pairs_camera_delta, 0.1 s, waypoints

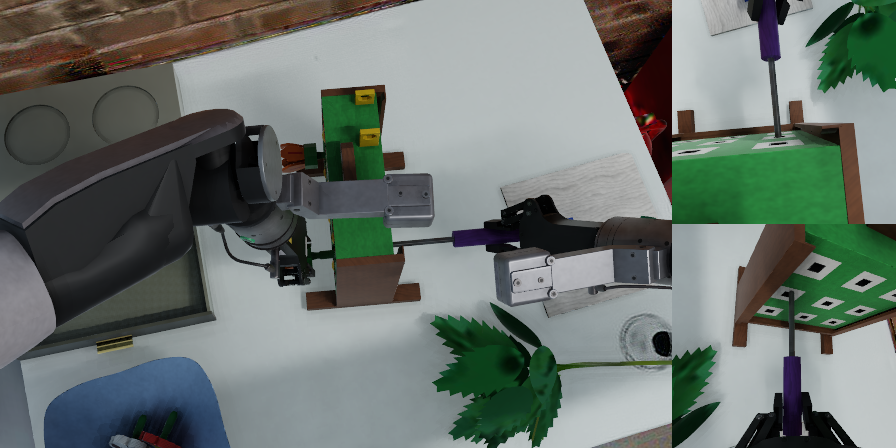R 172 13 886, -58 -7 81, -8 -99 -14, 17. L -34 34 893, 19 28 94, 3 96 -29, 26. Camera 980, 0 -29 -96

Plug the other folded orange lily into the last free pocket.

R: position x=+0 y=+0 z=+0 rotation rx=+0.0 ry=-0.4 rz=-0.1 grip=-17 | L: position x=+10 y=-1 z=+1 rotation rx=-0.1 ry=+0.0 rz=-0.1 grip=-11
